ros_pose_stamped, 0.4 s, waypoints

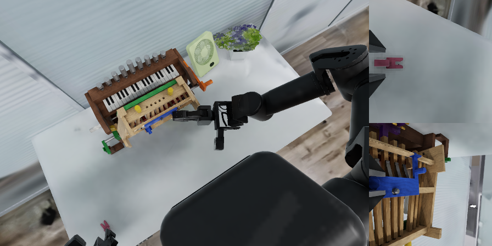R 386 -77 167, 50 87 3, -8 2 100, 19. L 168 349 69, 48 12 -87, 24 -97 -1, 30. Camera 163 28 848, 26 -16 -95, -52 -85 0
right_pose: {position: {x: 0.3863, y: -0.0766, z: 0.1665}, orientation: {x: 0.154, y: 0.680, z: 0.685, w: 0.212}}
right_gripper: {position: 0.0192}
left_pose: {position: {x: 0.1677, y: 0.3492, z: 0.0687}, orientation: {x: -0.959, y: -0.115, z: -0.257, w: 0.034}}
left_gripper: {position: 0.0297}

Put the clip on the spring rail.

right_pose: {position: {x: 0.3895, y: -0.0766, z: 0.1677}, orientation: {x: 0.155, y: 0.679, z: 0.685, w: 0.215}}
right_gripper: {position: 0.0000}
left_pose: {position: {x: 0.1824, y: 0.3530, z: 0.0186}, orientation: {x: -0.960, y: -0.112, z: -0.256, w: 0.029}}
left_gripper: {position: 0.0305}
